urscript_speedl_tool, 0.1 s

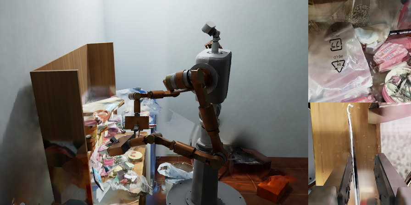R -112 876 1705, 0 93 -36, -100 3 9, 15. L -260 770 1383, -87 37 33, 36 1 93, 84. Camera 920, 0 34 94, 100 0 0

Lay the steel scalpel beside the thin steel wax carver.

speedl(in_tool([-0.072, 0.090, -0.075, -0.22, -0.41, 0.78]), a=5) # right
rq_move(185) # right
speedl(in_tool([0.000, 0.000, 0.000, 0.00, 0.00, 0.00]), a=5) # left
rq_move(1) # left
